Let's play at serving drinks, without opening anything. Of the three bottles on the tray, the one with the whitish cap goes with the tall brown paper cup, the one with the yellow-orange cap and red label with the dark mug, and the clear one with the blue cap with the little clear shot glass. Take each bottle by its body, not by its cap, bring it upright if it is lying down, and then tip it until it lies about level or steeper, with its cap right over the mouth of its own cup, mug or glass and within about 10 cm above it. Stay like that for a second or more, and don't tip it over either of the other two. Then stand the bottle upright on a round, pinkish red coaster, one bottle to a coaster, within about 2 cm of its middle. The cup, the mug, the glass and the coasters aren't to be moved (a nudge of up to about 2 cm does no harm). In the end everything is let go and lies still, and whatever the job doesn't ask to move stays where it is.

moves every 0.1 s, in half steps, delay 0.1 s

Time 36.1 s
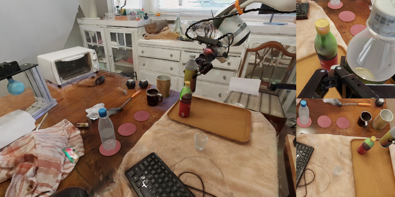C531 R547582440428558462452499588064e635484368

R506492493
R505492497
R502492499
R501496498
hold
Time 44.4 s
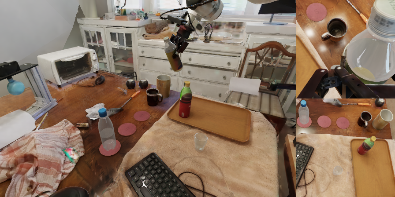C531 R525564469449585487464492593064e617495372

R444470421467490549490
R443474419469492549490
R456482437477496537490
R456486435481496530490
R456486431483494522490
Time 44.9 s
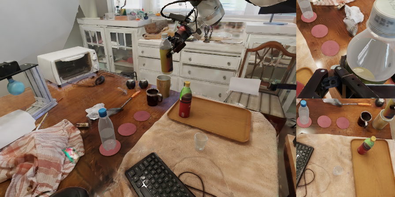C531 R514559456430565470457496590064e621495373

R450482423483494522490
R447484418487494517490
R447486416490494512490
R448490414492494506490
R463490435
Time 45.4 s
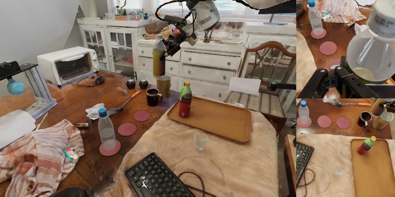C531 R504558443427556460450497587064e620494372

R461492434496500501490
R459494434498500501490
R453498426498500501490
R461498441
R460504438498502501490
